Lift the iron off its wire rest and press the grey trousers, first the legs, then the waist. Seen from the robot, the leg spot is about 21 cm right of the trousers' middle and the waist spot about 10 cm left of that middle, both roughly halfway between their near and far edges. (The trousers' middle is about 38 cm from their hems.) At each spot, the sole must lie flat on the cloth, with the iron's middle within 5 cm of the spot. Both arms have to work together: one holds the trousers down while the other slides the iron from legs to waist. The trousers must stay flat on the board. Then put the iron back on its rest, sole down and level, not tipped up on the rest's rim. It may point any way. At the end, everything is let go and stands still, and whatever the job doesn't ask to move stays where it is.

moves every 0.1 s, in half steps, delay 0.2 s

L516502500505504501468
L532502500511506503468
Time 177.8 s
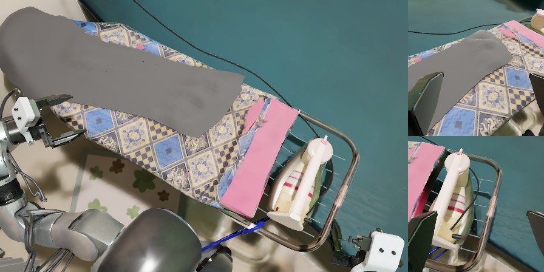C575 R580677250514560579598504479082e555670190 L434679308586528542544497410082e408685249

L558504497520512507481
L573504495524516509500e506514494
L582504494528520509500e505514497
L584506493528520509500
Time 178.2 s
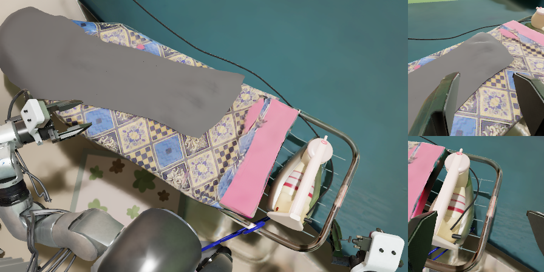C575 R580677250514560579598504479082e555670190 L442679308587527541541507409050e410688250

L584504493529520506500
L585506491528520509500
L583510492528518509500
L582512490528518509500
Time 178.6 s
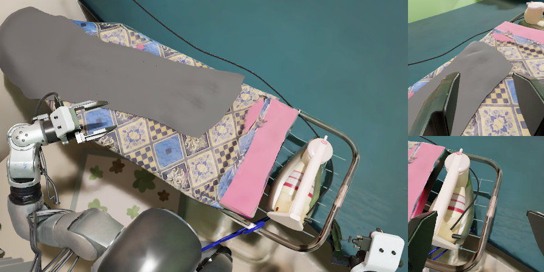C575 R580677250514560579598504479082e555670190 L454680307590524536531522408050e411691250

L581512488528518509500
L581512488529518511500
L583512487531518510500
L582512485531520510500
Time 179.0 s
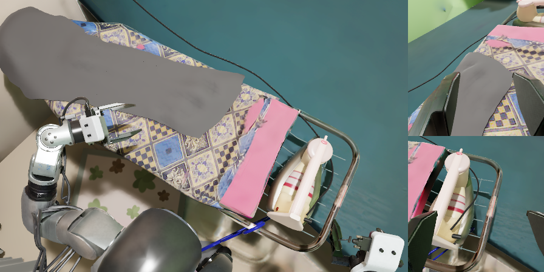C575 R580677250514560579598504479082e555670190 L468681306592523531520539410050e414694254

L581512484531520510500
L582514483531520510500
L582514483531520510500
L580516479531520510500
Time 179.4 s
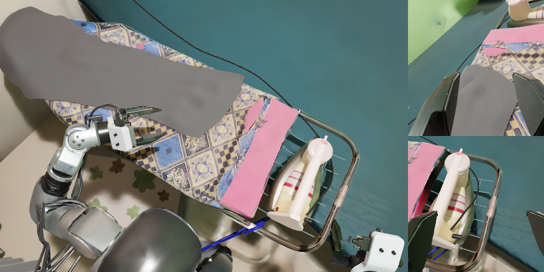C575 R580677250514560579598504479082e555670190 L482683304594523525508555417050e416695259

L578516478531518510500
L579516477531518510500
L578518476531520510500
L578520476529520511500
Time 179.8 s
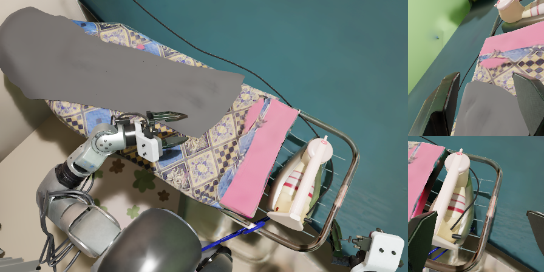C575 R580677250514560579598504479082e555670190 L496685302595524519497570429050e420695266

L576524475529520511500e534484552
L574524476530518513500
L571526475530518513500
L571524475531518510500
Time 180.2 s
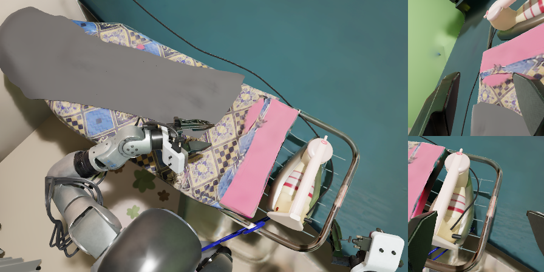C575 R580677250514560579598504479082e555670190 L510687298596526513485582444050e426693275

L571528475529516511500
L573524474531516510500
L572524473532518512500
L570526474533518513500
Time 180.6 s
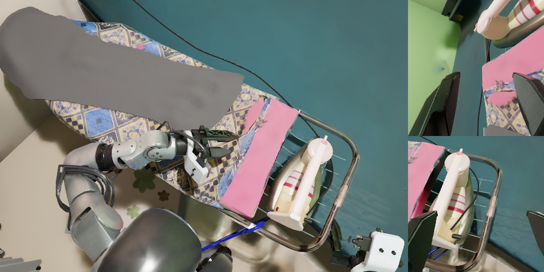C575 R580677250514560579598504479082e555670190 L523691293595530507475589462050e435693282

L569524472535518512500
L568522470535518510500
L568522470535518510500
L565518472533518509500
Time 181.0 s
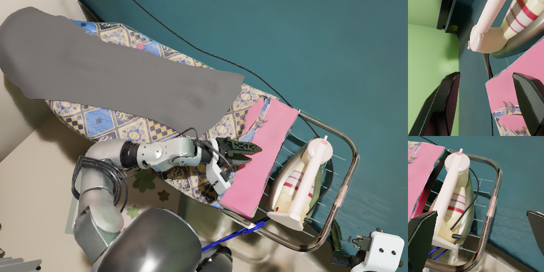C575 R580677250514560579598504479082e555670190 L535695288594535503466592482050e447693286

L545512481525512507500
L537508484521510504500
L534502483520510502500
L536496482520512502500
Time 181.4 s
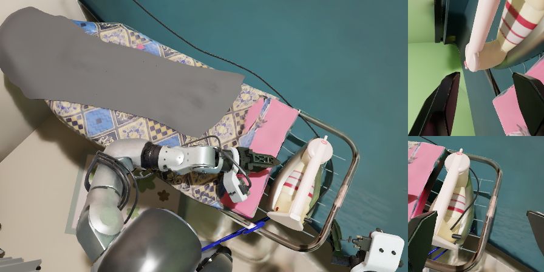C575 R580677250514560579598504479082e555670190 L545700283591541500459591500050e458692287

L531496487519510501500
L524494489513506499500
L520492491511506498500
L518486492510506497500
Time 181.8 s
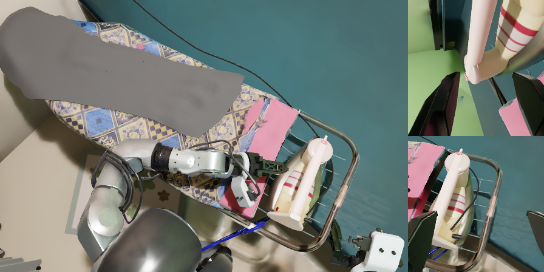C575 R580677250514560579598504479082e555670190 L550702281590543499457590510050e462692287

L521484493511506496500
L520486491510506497500
L520484491510506497500
L518484492510506497500
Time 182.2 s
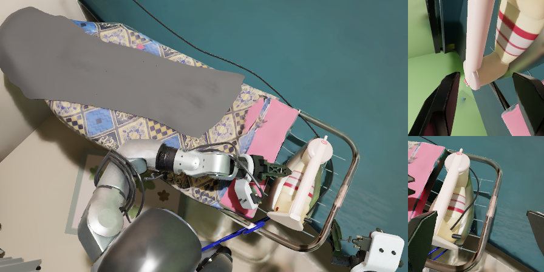C575 R580677250514560579598504479082e555670190 L552703279590544498456589514050e465691287

L515484494510504497500
L511482496507502496500
L509480495506502494500
L508478498504502495500
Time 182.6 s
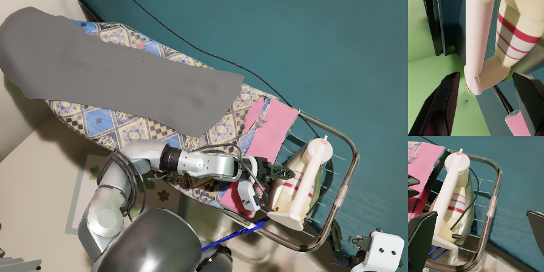C575 R580677250514560579598504479082e555670190 L553704279589545498456588517050e467691287

L508478498504502495500
L507480496504502495500
L505486497
L503490498
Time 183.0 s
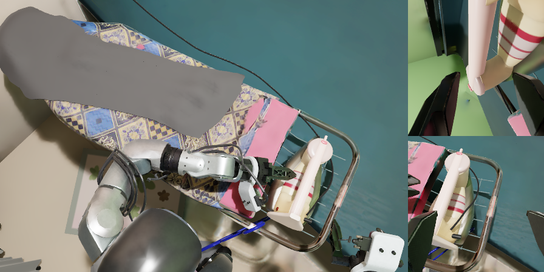C575 R580677250514560579598504479082e555670190 L554703278589545498456588519050e467690287

L503492498
L502494499
hold
hold
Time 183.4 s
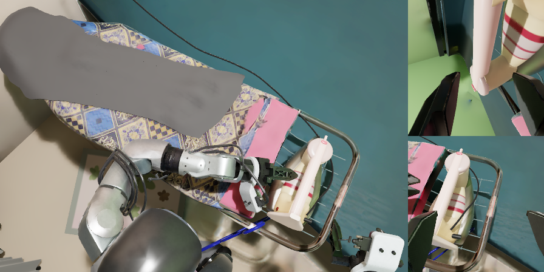C575 R580677250514560579598504479082e555670190 L554702278590544498457588520050e467690287

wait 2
L514506501
L530514499
L547526501
L556536500
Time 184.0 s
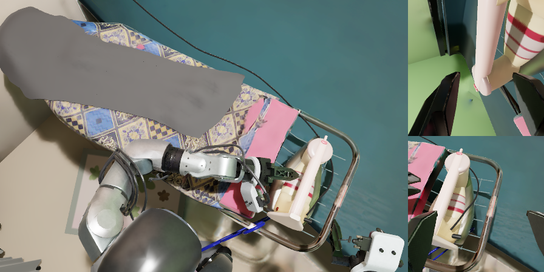C575 R580677250514560579598504479082e555670190 L557701278590543498459589519050e470690286

L554536506
L548536507
L534530506
L525526507
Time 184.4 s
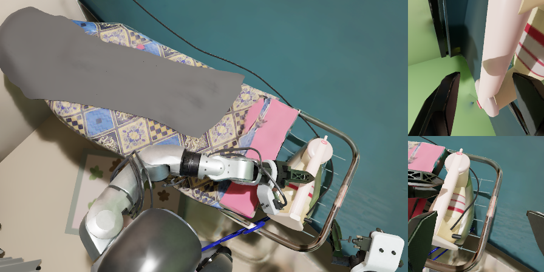C575 R580677250514560579598504479082e555670190 L566705277591542498459589520050e477689283

L513516502501502502460
L505510501501502502460
L499506498499502503465
L500500500499500498474
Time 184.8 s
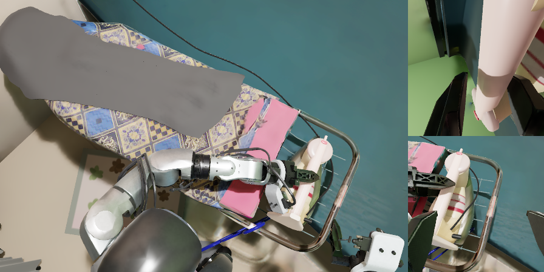C575 R580677250514560579598504479082e555670190 L570708278590543499458588520031e482688280

L502500499500500500474
L501500497500502500474
L500492500
L501480497
L501458497
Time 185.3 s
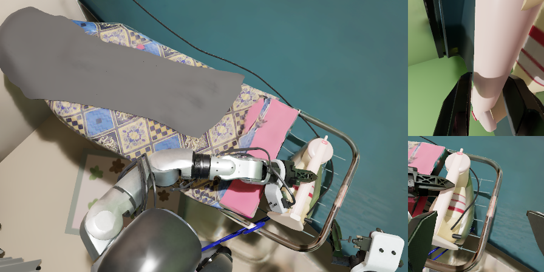C575 R580677250514560579598504479082e555670190 L570709278590544498457588520027e482687280

L501438497
L504416500498500492490
L511398498497500488490
L511388496498500485490
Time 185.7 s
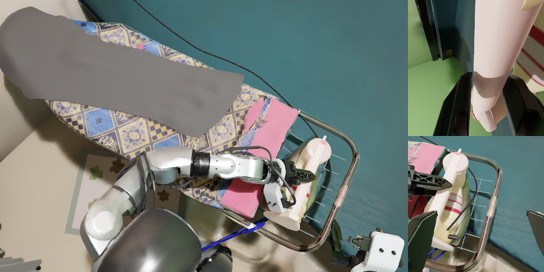C575 R580677250514560579598504479082e555670190 L568706278587550498451585521027e482685281

L510392494497500488490
L508404498498500489490
L509412499497500488490
L506434499499502487490
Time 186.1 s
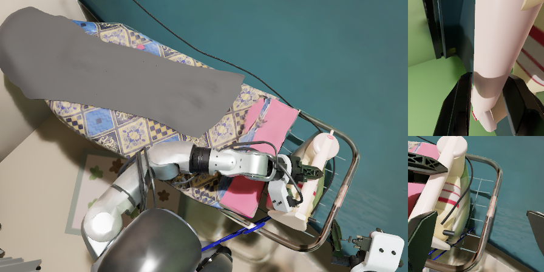C575 R580677250514560579598504479082e555670190 L569695278587549499452585520027e483681283

L506452499500502488490
L506462499500502488490
L506462499500500488490
L507460500500500488490
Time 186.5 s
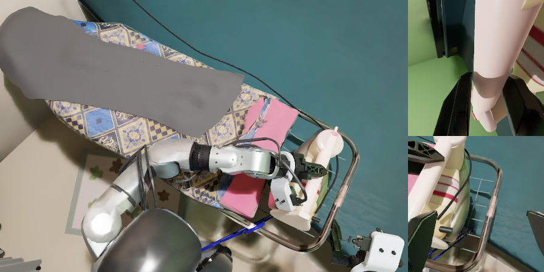C575 R580677250514560579598504479082e555670190 L569690278587549498452586520027e483678283

L507460500499500487490
L506468499500500488490
L503482498500500493490
L502492499
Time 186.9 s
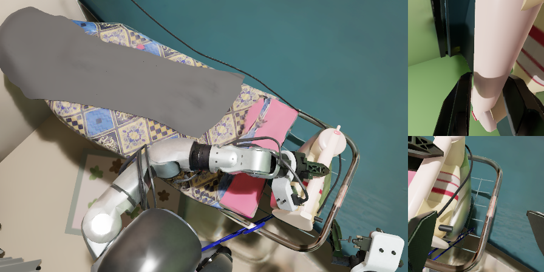C575 R580677250514560579598504479082e555670190 L570687278589546498455587520027e484678283

L501494502
hold
hold
hold
